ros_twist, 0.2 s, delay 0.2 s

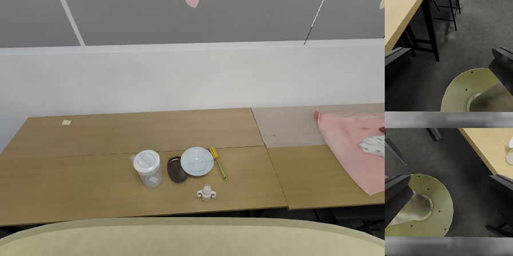R 248 -103 194, 28 51 -81, 88 -48 0, 77. L 246 18 98, 20 -79 -58, -97 -24 0, 78. Base. Camera 117 -1 1032, 66 0 -75, 0 -100 0

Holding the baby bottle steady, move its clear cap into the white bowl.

right_twist: {linear: {x: 0.000, y: 0.000, z: 0.000}, angular: {x: 0.00, y: 0.00, z: 0.00}}
right_gripper: {position: 0.076}
left_twist: {linear: {x: 0.000, y: 0.000, z: 0.000}, angular: {x: 0.00, y: 0.00, z: 0.00}}
left_gripper: {position: 0.078}
cmd_vel: {linear: {x: 0.050, y: 0.000}, angular: {z: -0.01}}
